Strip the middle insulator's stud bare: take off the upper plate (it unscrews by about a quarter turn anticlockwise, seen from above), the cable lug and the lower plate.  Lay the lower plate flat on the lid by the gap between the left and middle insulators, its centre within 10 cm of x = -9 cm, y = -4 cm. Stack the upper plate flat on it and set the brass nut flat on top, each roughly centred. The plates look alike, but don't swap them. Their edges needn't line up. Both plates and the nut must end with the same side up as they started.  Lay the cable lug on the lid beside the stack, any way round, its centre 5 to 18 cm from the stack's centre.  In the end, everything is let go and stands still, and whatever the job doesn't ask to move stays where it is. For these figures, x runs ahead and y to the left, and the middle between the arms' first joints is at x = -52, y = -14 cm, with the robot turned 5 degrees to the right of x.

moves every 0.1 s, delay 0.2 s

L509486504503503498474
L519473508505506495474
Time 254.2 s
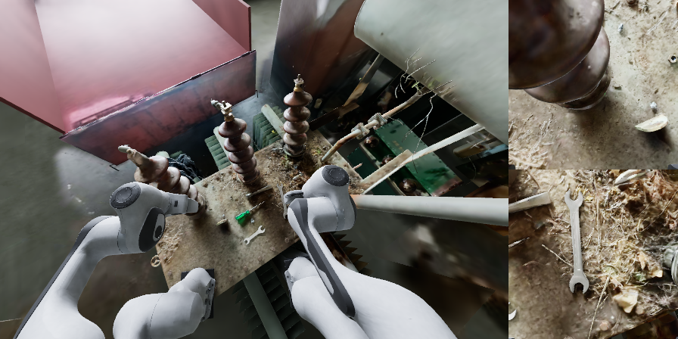C567 R556669284501600497599499511078e566582171 L420666273498600502600501504078e429582156

L531455513509510492490
L540443514510512489510
L542438516511514488500
L542437517511515488500
L539441524511516487500
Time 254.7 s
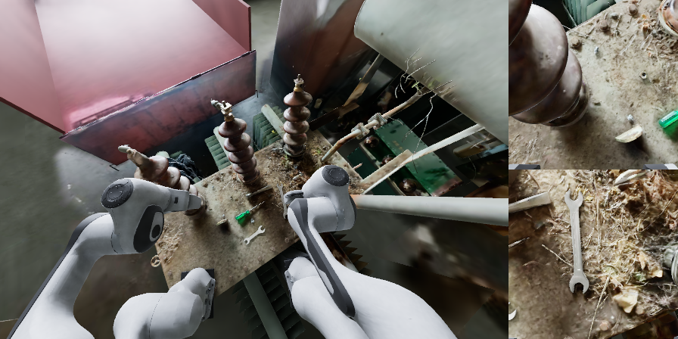C567 R556669284501600497599499511078e566582171 L431652279507599513600493495053e426583154

L537445531511516487500
L534450541511516487500
L531455551510516488500
L526467557509514489500
L522476559507512491500
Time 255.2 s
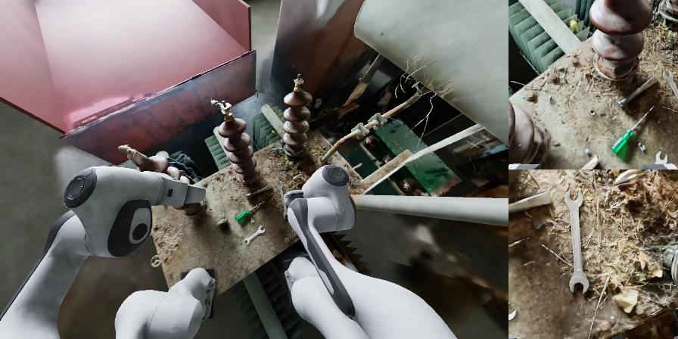C567 R556669284501600497599499511078e566582171 L444628289526593527595481474052e420583156

L519483558506511492500
L513490544503508495500
L512490543504508495500
L513488544505508494500
L514485548507509493500
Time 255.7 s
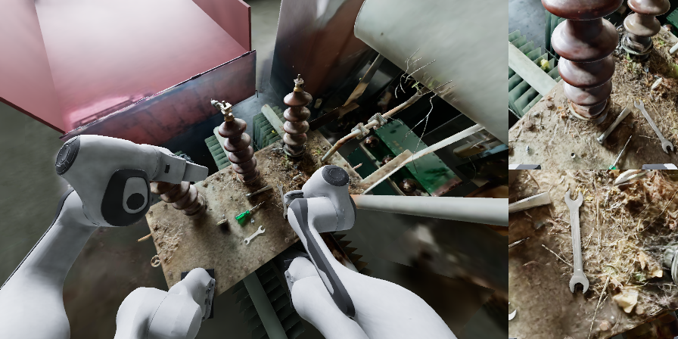C567 R556669284501600497599499511078e566582171 L450620304538587531589475462052e418578168

L511490540505507495500
L511493543505507496500
L512494547506507495500
L513494553507508494500
L510497544505506496500
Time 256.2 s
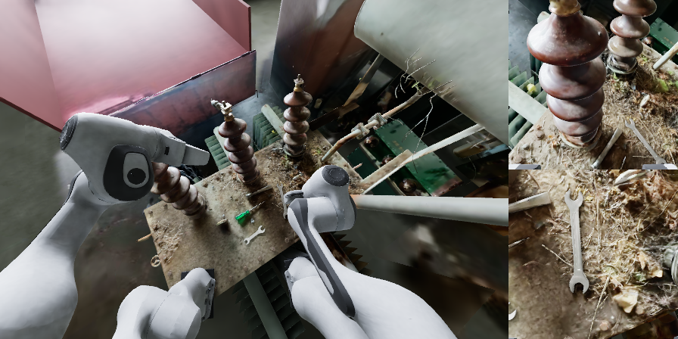C567 R556669284501600497599499511078e566582171 L454615317547581534583472451052e419576181

L510500547505506496500
L510501550505507496500
L511501555506508495500
L508502545505506496500
L508505547505506497500
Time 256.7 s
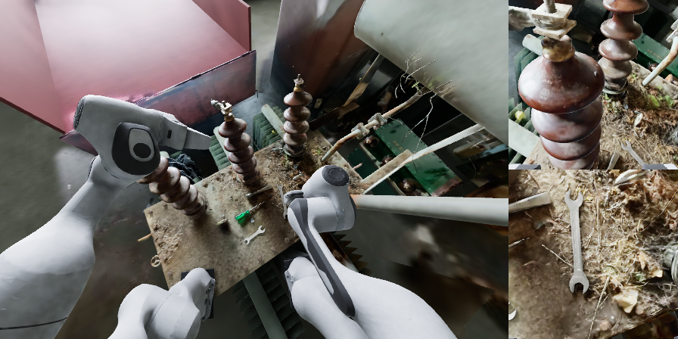C567 R556669284501600497599499511078e566582171 L457613332556575535577470443052e422575194

L509506548505507496500
L509506550505507496500
L507506542503506497500
L506507539503506498500
L506506535503505498500
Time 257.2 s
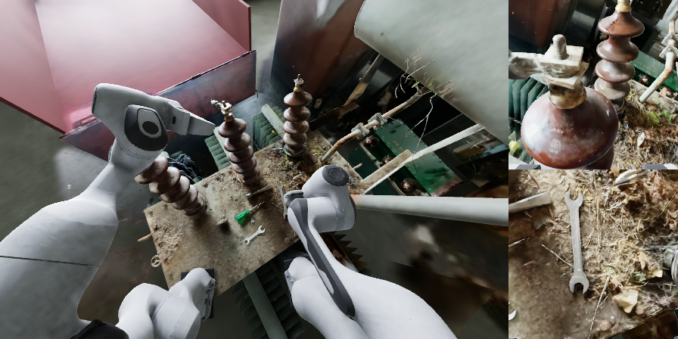C567 R556669284501600497599499511078e566582171 L460614346562570537571470437052e426577207

L505504531503505498500
L503504528502505498500
L502504524502504498500
L500504521501504498500
L500504519501504498500
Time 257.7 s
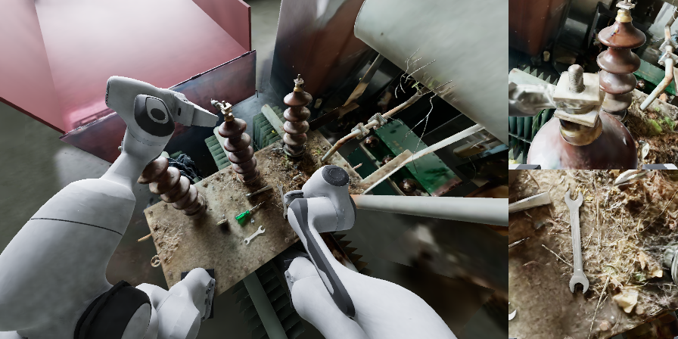C567 R556669284501600497599499511078e566582171 L462615356565567536568471433052e430579217

L500504517501503498500
L500504517501503499500
L500505517501503499500
L500504514501503499500
L499504511501503499500
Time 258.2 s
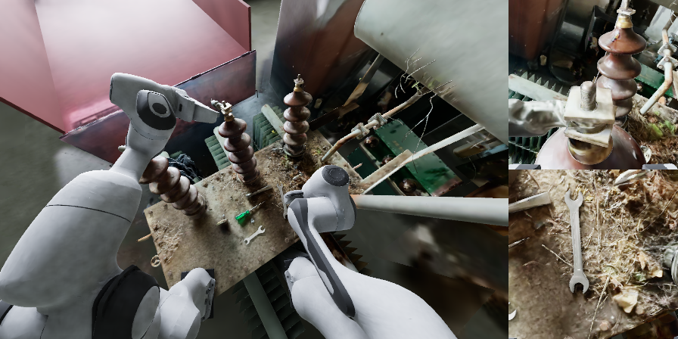C567 R556669284501600497599499511078e566582171 L462615360566565536567470431052e431581221

L499504508
L499503507
L499503506
L499503506
L499504506
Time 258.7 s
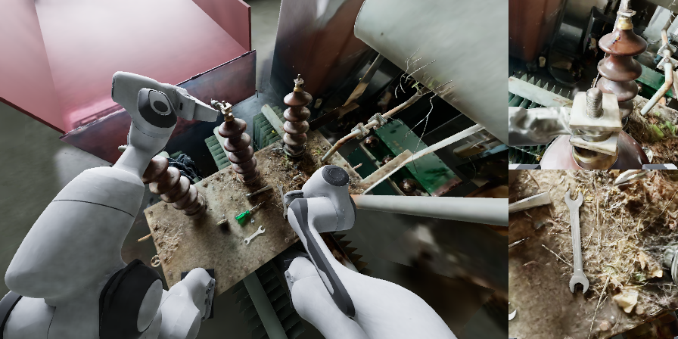C567 R556669284501600497599499511078e566582171 L462615361567565536566471430052e431582223

L499503505
L500502503
hold
L502499499
L501498498
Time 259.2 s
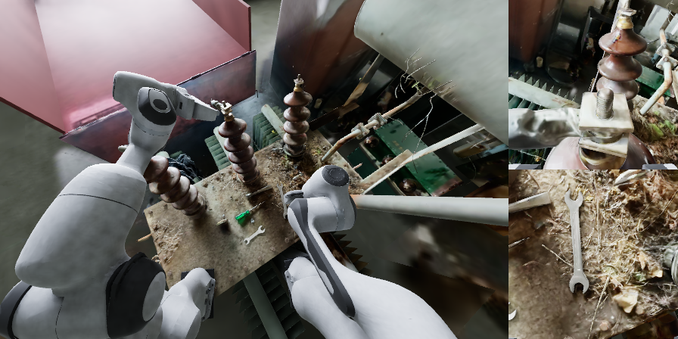C567 R556669284501600497599499511078e566582171 L462617363568565535565471430052e431583225

L501499498
L501499498
L500499498
L500499498
L499499498
L499499498
L500499498
L500499498
L500499498
L500499498
L500500498
L500500498
L500501498
L500501498
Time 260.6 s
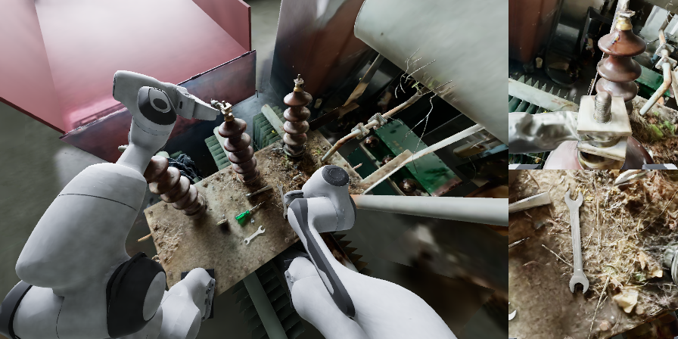C567 R556669284501600497599499511078e566582171 L462616363568564535564471429052e432583225

L500501498
L508504502
L516506506
L521507510
L522507515
L516507516
L514506520
L513504522
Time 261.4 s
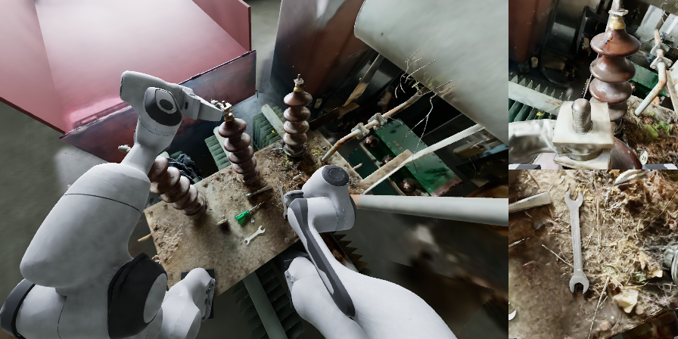C567 R556669284501600497599499511078e566582171 L468617362569564533563470428052e432583226

L513502523
L511502521
L511502521
L511502521
L512502521
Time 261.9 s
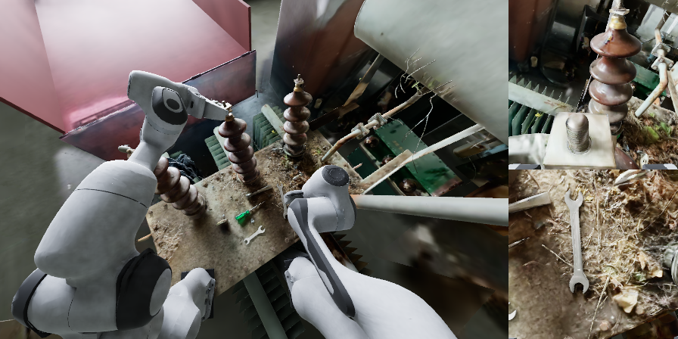C567 R556669284501600497599499511078e566582171 L470618365569564533563470429052e433584228

L514502521
L513503521
L512503519
L510504517
L509504516
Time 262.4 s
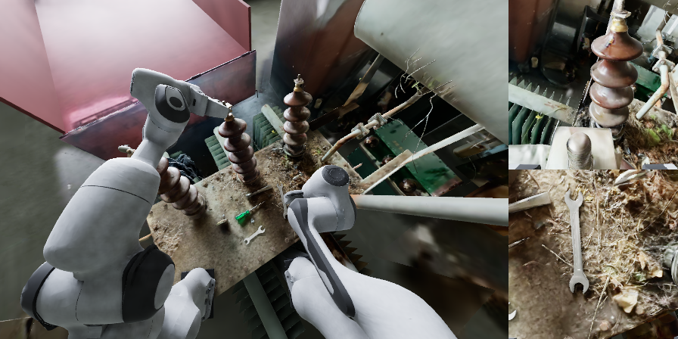C567 R556669284501600497599499511078e566582171 L472617366569564533563470429052e434585230

L509504515
L509504515
L508504514
L505505511
L502505507
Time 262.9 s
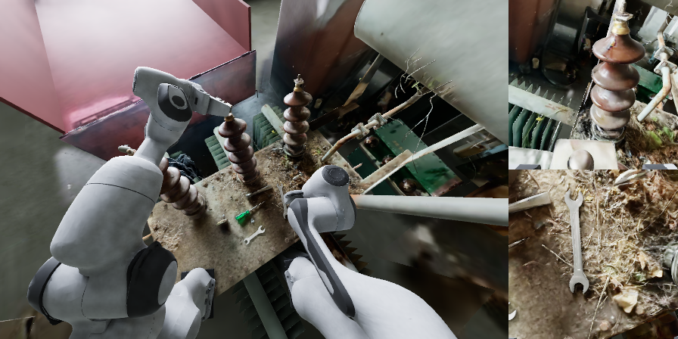C567 R556669284501600497599499511078e566582171 L474617369568564535564470429052e435586231

L500505504
L499505503
L499505502
L499505501
L499505501500500500495
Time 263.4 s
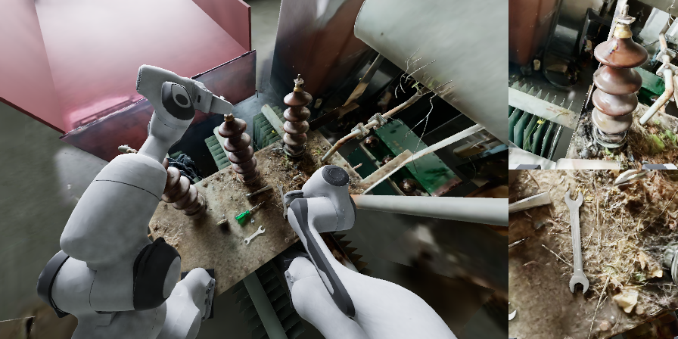C567 R556669284501600497599499511078e566582171 L475617370568564535564470429052e436587233

L498505501500500500495
L500504499499501500491
L501504497499502501491
L501503497499502501491
L501504497499502501491
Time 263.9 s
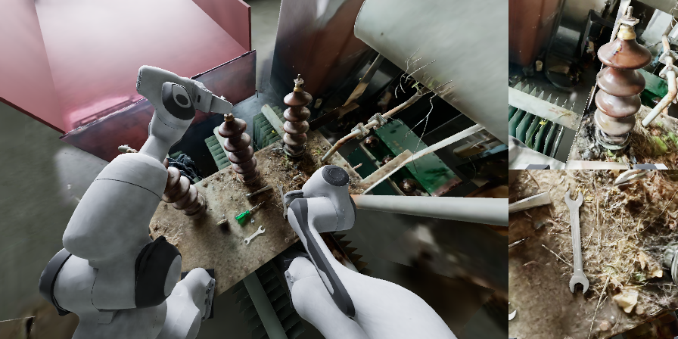C567 R556669284501600497599499511078e566582171 L474617371568564536565471430040e436587233

L499505498499501500491
L499505498499501500495
L499505498499501501495
L499505499498493503495
L498505499496485505505
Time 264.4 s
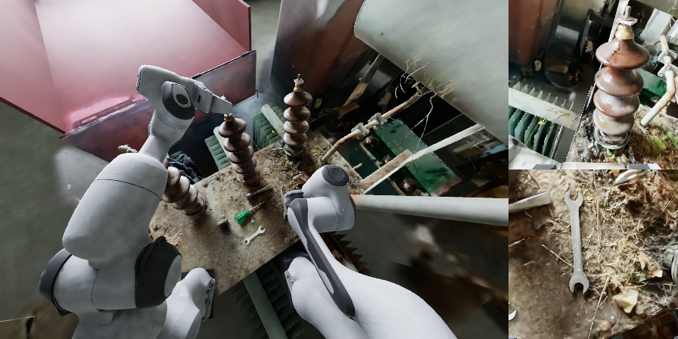C567 R556669284501600497599499511078e566582171 L474617371568564536564470429036e436587233

L498505500495477507500
L497505499495472508500
L497505499496471508500
L497505498497471507500
L497505498497471507500
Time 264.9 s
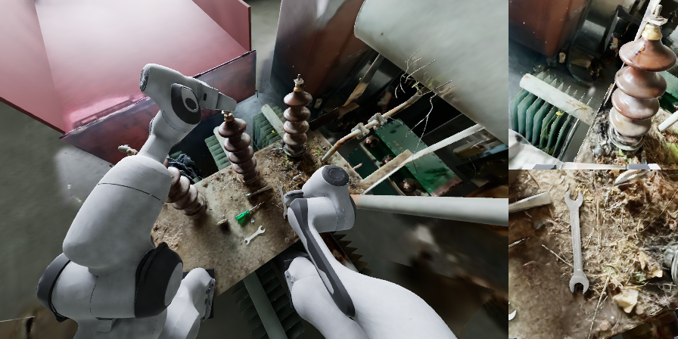C567 R556669284501600497599499511078e566582171 L474617372554571546581472448036e438586230

L498505498497472507500
L498505497497473507500
L499505497497473506500
L499504496497473506500
L499504496496473506500
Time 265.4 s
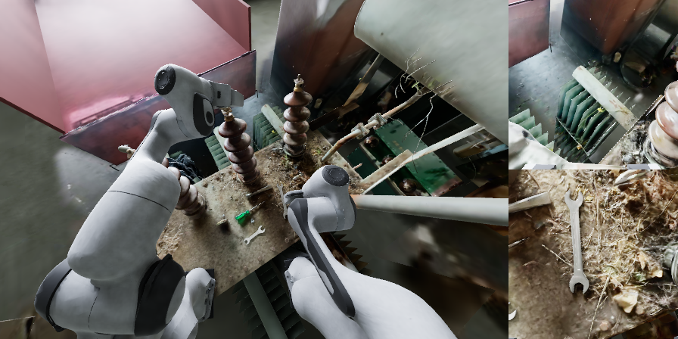C567 R556669284501600497599499511078e566582171 L473618372528578556596479482036e441585227

L500504496496473506500
L500504496495473506500
L501504496494473506500
L501504496493473506500
L502504495493473507500
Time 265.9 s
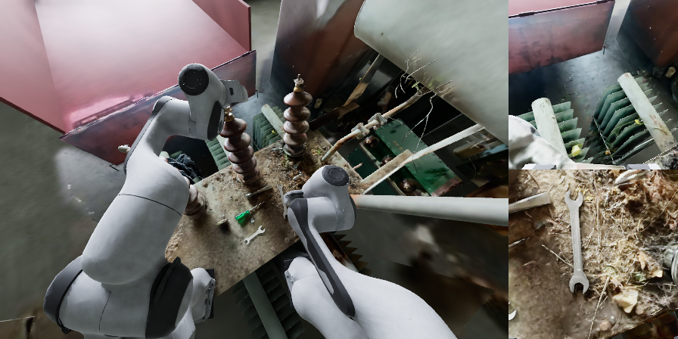C567 R556669284501600497599499511078e566582171 L471618372501581559598487516036e445586227

L502504495493472507500
L502504495494472507500
L503505495494471507500
L504505495494471507500
L504505495494471507500
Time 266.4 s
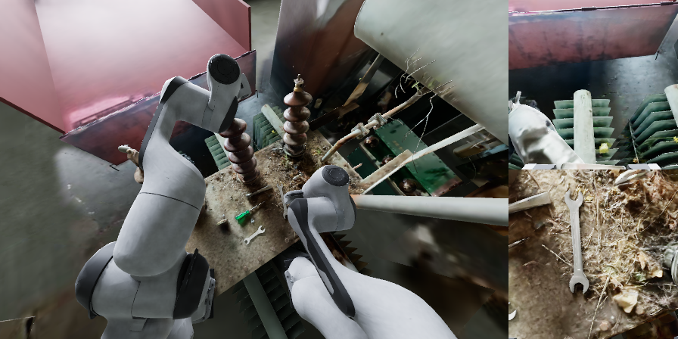C567 R556669284501600497599499511078e566582171 L470618372476583549588497548036e452591232

L505505496495479505500
L506505496497487503500
L507505497498493501500
L507506497499496499500
L507506497499497498500
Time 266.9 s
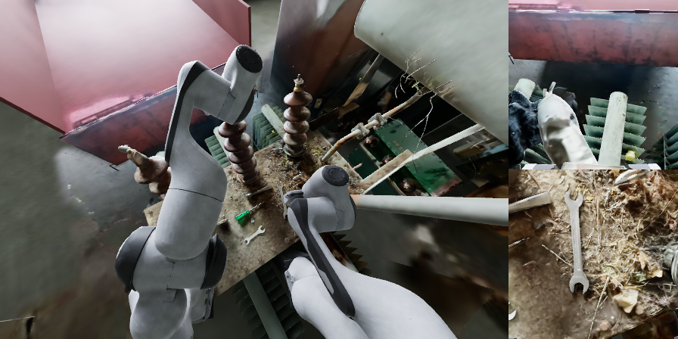C567 R556669284501600497599499511078e566582171 L469617371459583538574506567036e458598238

L507506497499498498500
L507506497499498498500
L507506497499498498500
L504502498500498498500
L502499500500498498500
L499495501501498497500
L496492503501498497500
R492489507502497502476 L496487504501498497500
R484478514503493504476 L495482505501498497500
R481476515504492504488 L495482506501498497500
R476471518504490506509 L495481506501499497500
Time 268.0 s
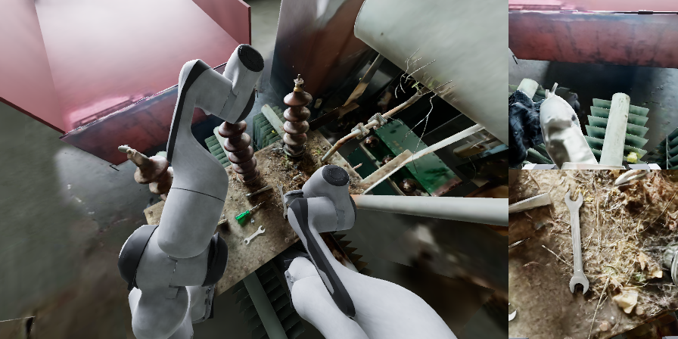C567 R556668286501600499599499512045e567582171 L469616372458583538573506568036e458599239

R473469519503489507500 L494481505
R471466521503488508500 L494479505
R478474516501490507500 L494481505
R477475518501490507500 L494480504
R476475520501489507500 L494480502
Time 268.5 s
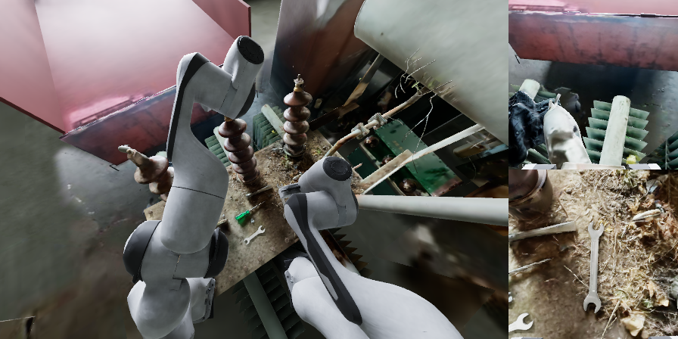C567 R547656292495600507597503524052e569582172 L468613373458583537572505569036e458601242

R472472524501488508500 L493479501
R477478520500490506500 L491482500
R476478523499490506500 L483485493
R475478525500489507500 L477486488
R471475529501488508500 L474486482
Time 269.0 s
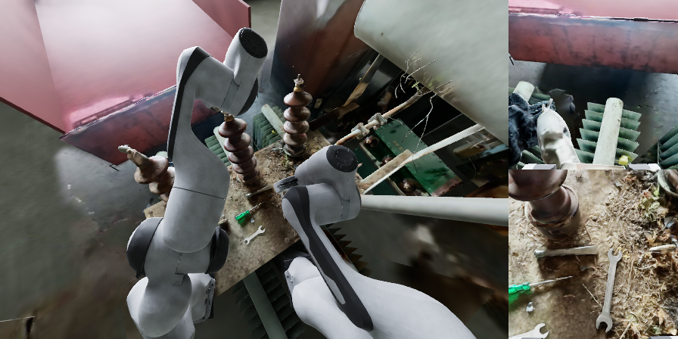C567 R540645298489599512594507535052e570581175 L472609373460582540573503568036e458602243

R477481524500490506500 L474486482
R475482527500490506500 L470485470498499500500
R472482530500489506500 L467484460499500501500
R469479534501488507500 L465485451
R474484529501490506500 L469490456
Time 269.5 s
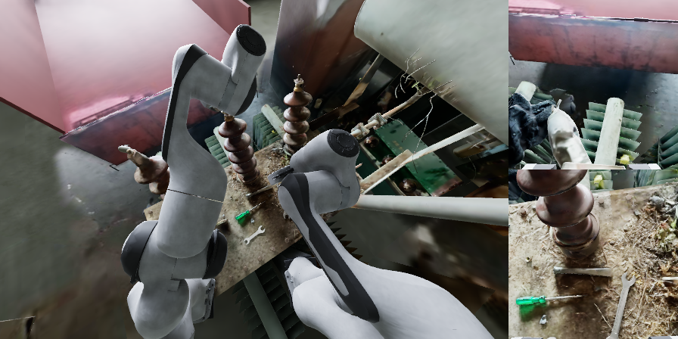C567 R532637305481597515588510546052e571579181 L470606370459581541573504568036e457598238

R473485532501490506500 L467494452499500498500
R472486534502489506500 L465496450
R468484539503488507500 L464497446
R474488533502490506500 L469499454
R473490536502490506500 L468500453499502498500
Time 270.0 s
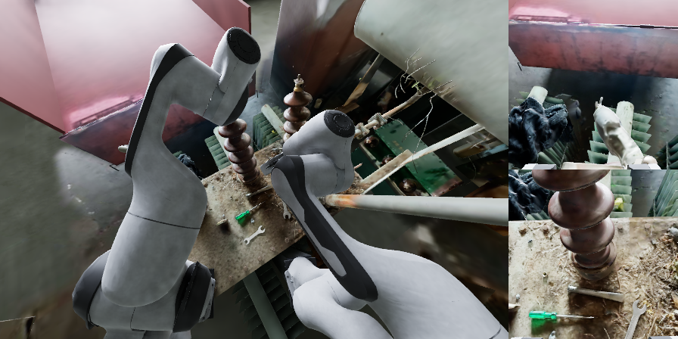C567 R523629314473595517582514556052e569577190 L464601357457580541573504568036e450586224

R471490538502490506500 L465501452
R467488542503489506500 L463502448501502499500
R473491536502491505500 L469504455
R471492538503491505500 L469505452500502498500
R470493541503490506500 L467505450501502498500
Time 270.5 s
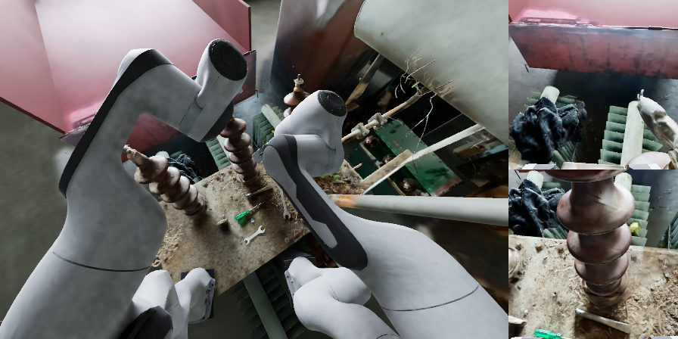C567 R514624324466592517574515565052e566576200 L457599344456579542573504568036e437579212

R467492544504489506500 L464505447
R473494537503492505500 L469505453
R472495539503492505500 L467505452500502499500
R470495541503491506500 L463505450501502501500
R467493545504490506500 L460506447
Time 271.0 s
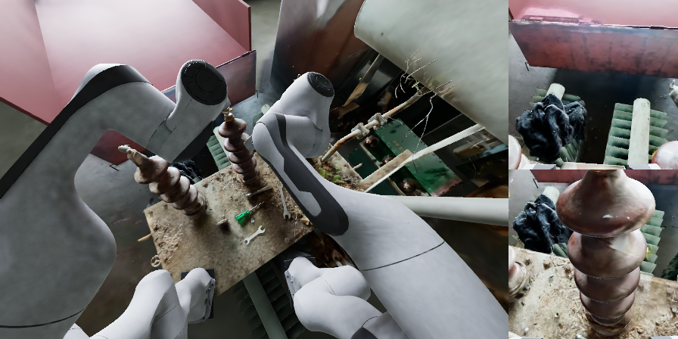C567 R505621335460590517567516573052e562576212 L450599332458580544574502567036e421576202

R473495538503492505500 L465506454
R471496540503491505500 L463507453502501501500
R469495541503490505500 L460507452503501501500
R466493543504489506500 L457508449503501502500
R472495536503491504500 L463507456503501502500
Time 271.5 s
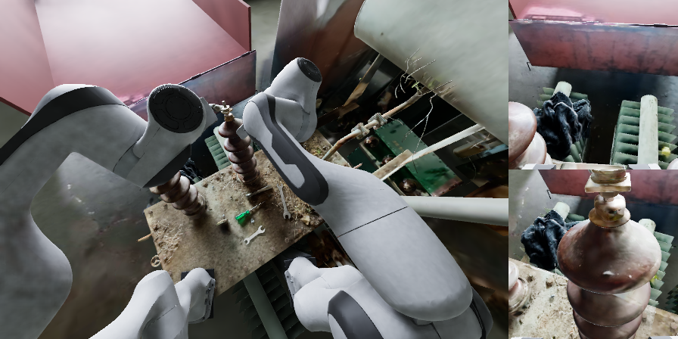C567 R496618347453586518559516579052e557579223 L442600320458579545575502566036e408577192

R471495537503491504500 L463507454503501502500
R469495538503490505500 L461508452503500502500
R466493541503489506500 L458509448504500503500
R472495535502491505500 L464508456504500503500
R481498526501493503500 L464508454504500502500
